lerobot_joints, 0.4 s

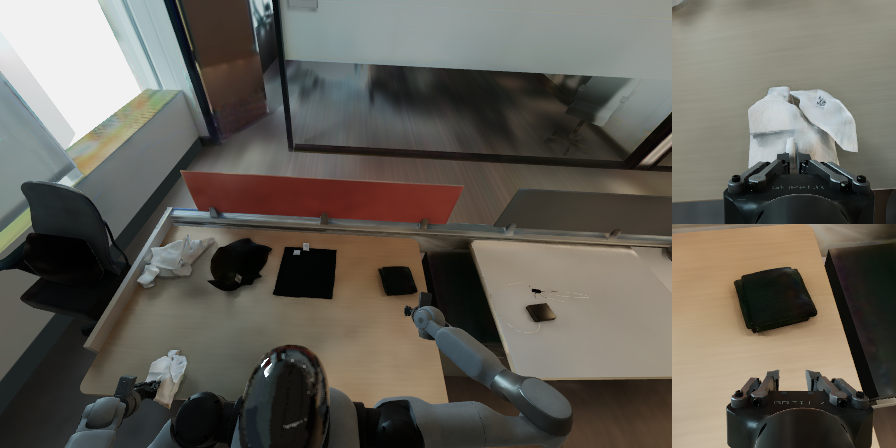R joints -118 -9 58 116 120 -24 40, 468 -407 175, 52 -7 -85, -14 -99 0, 32. L joints 156 -53 -86 -109 -45 23 24, 158 602 79, 50 7 -86, -6 -99 -11, 9. Camera -79 -62 1328, 66 0 -75, 4 -100 3
{"right_j1.pos": -117.7, "right_j2.pos": -9.3, "right_j3.pos": 58.3, "right_j4.pos": 116.4, "right_j5.pos": 120.5, "right_j6.pos": -23.7, "right_j7.pos": 40.0, "right_grip.pos": 31, "left_j1.pos": 156.0, "left_j2.pos": -52.5, "left_j3.pos": -86.3, "left_j4.pos": -108.7, "left_j5.pos": -44.6, "left_j6.pos": 22.9, "left_j7.pos": 24.0, "left_grip.pos": 9}

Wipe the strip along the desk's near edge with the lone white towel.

{"right_j1.pos": -117.7, "right_j2.pos": -9.3, "right_j3.pos": 58.3, "right_j4.pos": 116.4, "right_j5.pos": 120.5, "right_j6.pos": -23.7, "right_j7.pos": 40.0, "right_grip.pos": 32, "left_j1.pos": 156.4, "left_j2.pos": -56.0, "left_j3.pos": -81.8, "left_j4.pos": -121.3, "left_j5.pos": -40.4, "left_j6.pos": 24.6, "left_j7.pos": 28.5, "left_grip.pos": 0}
